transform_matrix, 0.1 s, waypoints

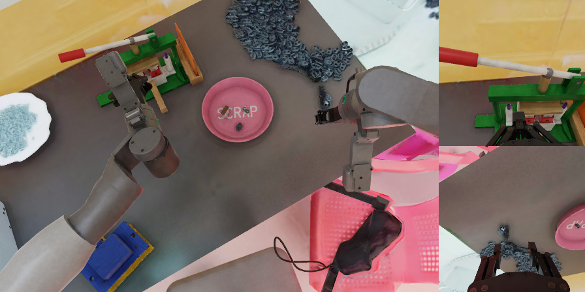R 389 -332 132, 27 -8 -96, 25 97 -1, 39. L 630 50 142, 91 10 -40, 13 -99 6, 0. Camera 168 -52 855, 32 -5 -95, -32 -95 -6
right matrix: -0.929 0.249 0.273 0.389 0.236 0.968 -0.082 -0.332 -0.285 -0.012 -0.959 0.132; gripper: 0.039
left matrix: 0.386 0.130 0.913 0.630 0.107 -0.990 0.095 0.050 0.916 0.060 -0.396 0.142; gripper: 0.000

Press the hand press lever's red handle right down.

right matrix: -0.927 0.258 0.271 0.389 0.246 0.966 -0.078 -0.331 -0.282 -0.006 -0.959 0.132; gripper: 0.040
left matrix: 0.380 0.134 0.915 0.629 0.115 -0.989 0.097 0.078 0.918 0.069 -0.392 0.179
